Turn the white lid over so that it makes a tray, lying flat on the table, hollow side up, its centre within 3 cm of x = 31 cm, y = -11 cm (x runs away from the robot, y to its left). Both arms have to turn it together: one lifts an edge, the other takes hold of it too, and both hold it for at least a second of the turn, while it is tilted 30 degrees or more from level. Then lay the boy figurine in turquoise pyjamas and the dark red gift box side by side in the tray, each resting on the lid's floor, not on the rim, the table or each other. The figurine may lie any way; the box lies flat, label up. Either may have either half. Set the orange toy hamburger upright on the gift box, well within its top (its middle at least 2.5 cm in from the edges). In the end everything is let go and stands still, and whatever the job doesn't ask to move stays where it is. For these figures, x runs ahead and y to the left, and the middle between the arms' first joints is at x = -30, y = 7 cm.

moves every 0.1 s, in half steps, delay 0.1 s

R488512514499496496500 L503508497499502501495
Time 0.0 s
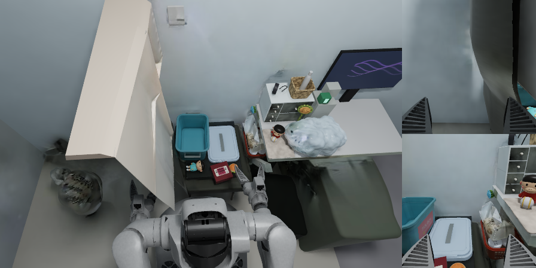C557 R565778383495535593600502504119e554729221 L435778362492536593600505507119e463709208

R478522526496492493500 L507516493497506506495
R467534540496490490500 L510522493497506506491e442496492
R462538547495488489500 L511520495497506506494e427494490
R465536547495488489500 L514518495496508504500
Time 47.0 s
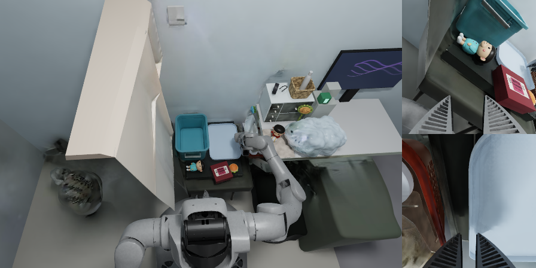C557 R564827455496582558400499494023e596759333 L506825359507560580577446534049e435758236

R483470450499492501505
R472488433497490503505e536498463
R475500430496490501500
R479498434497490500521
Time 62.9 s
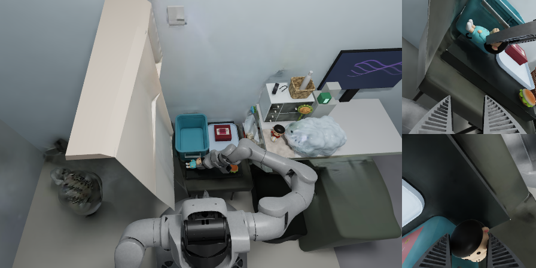C557 R502814402455585526444496417059e607741343 L506825359507560580577446534049e435758236

hold
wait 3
R520508500497500497500
R541514502496502496500
R563516511496504493500
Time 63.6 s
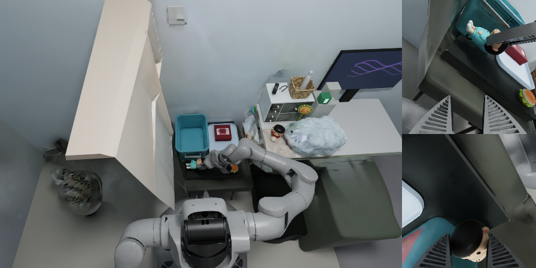C557 R504815401455586525444495417059e608740343 L506825359507560580577446534049e435758236

R575514517497506491500
R574512520499508493500
R573506527500508494500e531468487
R574504531499508496500e531466487
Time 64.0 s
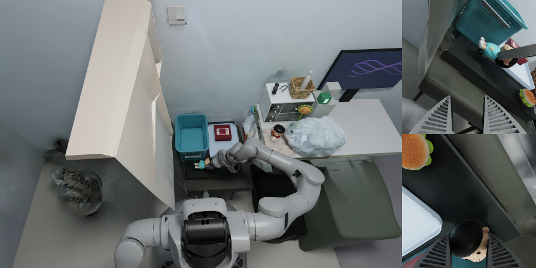C557 R517818402460588524442495419059e613737340 L506825359507560580577446534049e435758236

R571496540502510496500
R568496543503512497500
R565496545503512500500
R563494548503510500500
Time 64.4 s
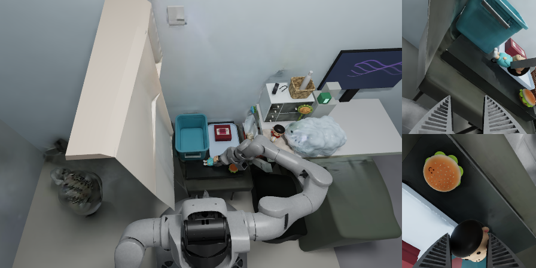C557 R530818408463589526437496423059e618732337 L506825359507560580577446534049e435758236

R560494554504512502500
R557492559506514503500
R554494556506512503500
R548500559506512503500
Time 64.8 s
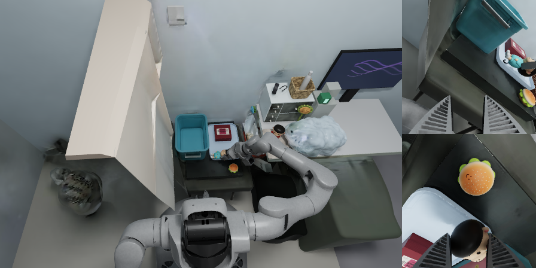C557 R540817418464588530431497428059e621729335 L506825359507560580577446534049e435758236

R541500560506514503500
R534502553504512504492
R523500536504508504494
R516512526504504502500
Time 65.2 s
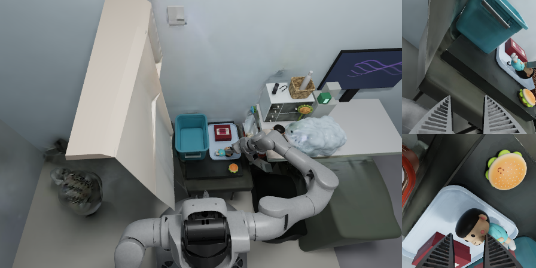C557 R547817428464586536426497433047e621729334 L506825359507560580577446534049e435758236

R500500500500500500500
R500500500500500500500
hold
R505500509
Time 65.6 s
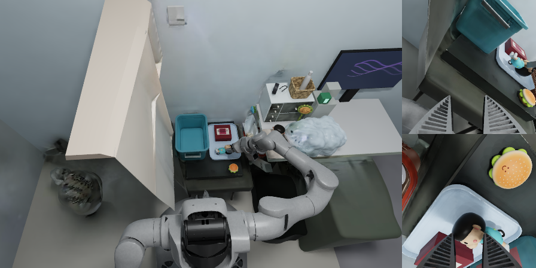C557 R548818429464586536425497434045e621729334 L506825359507560580577446534049e435758236

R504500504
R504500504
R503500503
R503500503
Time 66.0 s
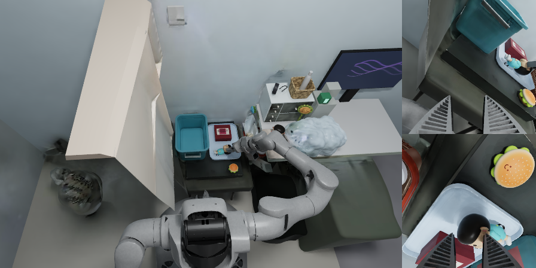C557 R548818429464586537425497434045e621729334 L506825359507560580577446534049e435758236

R506494500
R507486496
R506484489501494499513
R503484483503486497513
R505486485504482496522
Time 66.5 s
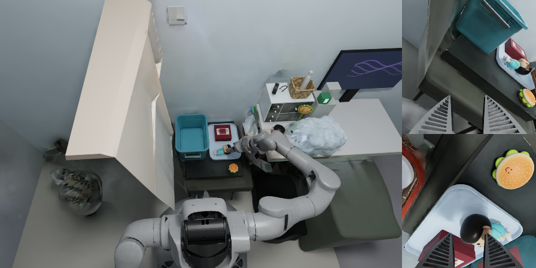C557 R549816428464586537427498432052e622728333 L506825359507560580577446534049e435758236

R500492486503482494516
R499494487503482494510
R497494491503488497500
R499494490503488497514
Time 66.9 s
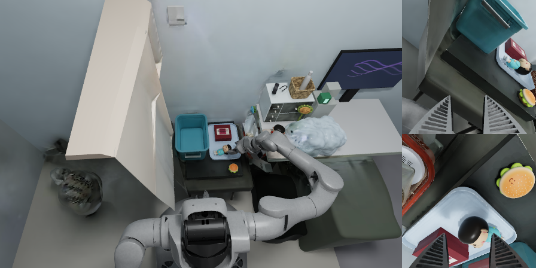C557 R551815426463586535435503424070e624726331 L506825359507560580577446534049e435758236

R497494489503486497513
R497494489503484497508e504502490
R497496491501490499500e502506493
R496506487
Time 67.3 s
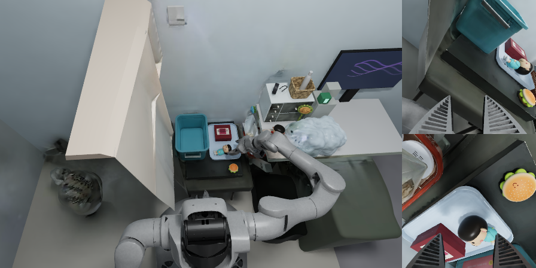C557 R551813425462586534443506418082e625725330 L506825359507560580577446534049e435758236

R496504490
R497500497
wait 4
R491506503502494490500
R486512505502488479500
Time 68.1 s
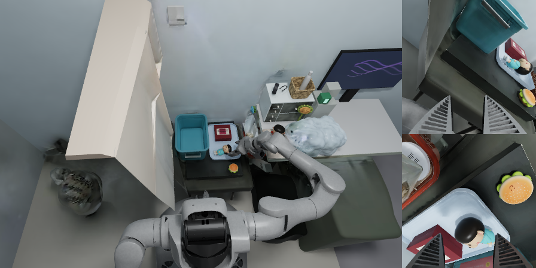C557 R551814424462587533444507418083e624726331 L506825359507560580577446534049e435758236

R476514506502486473500
R470512509501486472500
R470520512501488477500
R474524516502490484500
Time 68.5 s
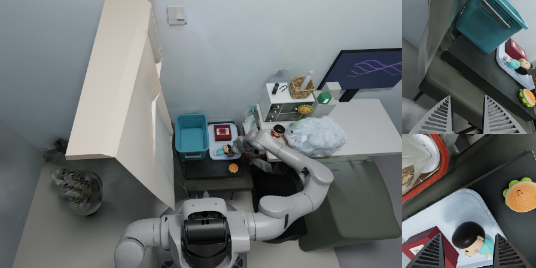C557 R548818425476592531454517413083e617730340 L506825359507560580577446534049e435758236

R483532517502494493500
R487534515
R491524508
R494518503
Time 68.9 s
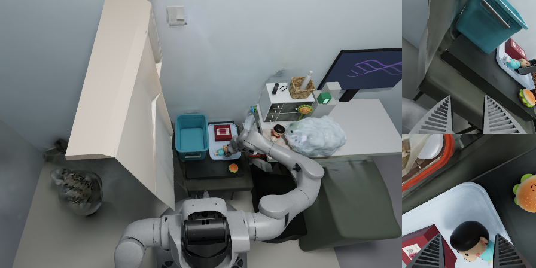C557 R545823428480593531458520412083e612733345 L506825359507560580577446534049e435758236

R497516503e497494508
R499512501500500500494e500490508
R497496508501502501494
R500498503500502500488
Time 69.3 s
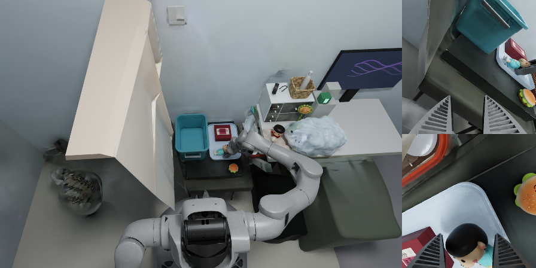C557 R545826428480593530458520412079e611732345 L506825359507560580577446534049e435758236

R500502500500500500488
R500500500500500500488
R500500500500500500488
R500494500500500500488
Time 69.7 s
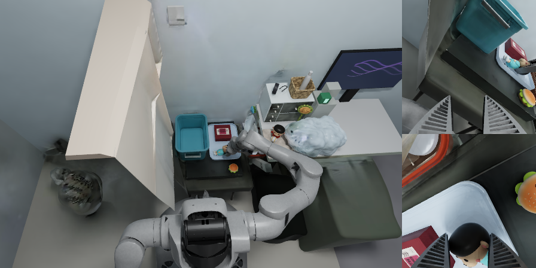C557 R545826429480593531457520412065e611732346 L506825359507560580577446534049e435758236

R501486499500500500494e505480509
R507474502500500500494e508472509
R509458519503500500494
R507472513500500500504
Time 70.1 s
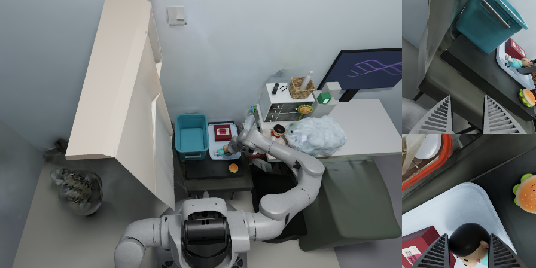C557 R546823429480593531457520412064e612729346 L506825359507560580577446534049e435758236

R504492502
hold
hold
hold
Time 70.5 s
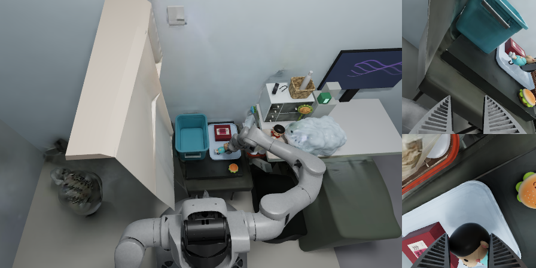C557 R546820430480593530457519412064e613728347 L506825359507560580577446534049e435758236

R511506506
R518510513
R515506513
R510508510
R507510507
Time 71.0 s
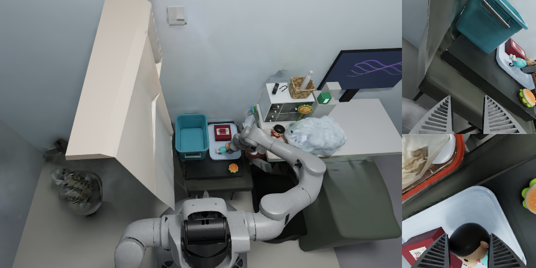C557 R549822431481593530457519412064e613727347 L506825359507560580577446534049e435758236

R504512507
R503512503
R500508500
R500508500
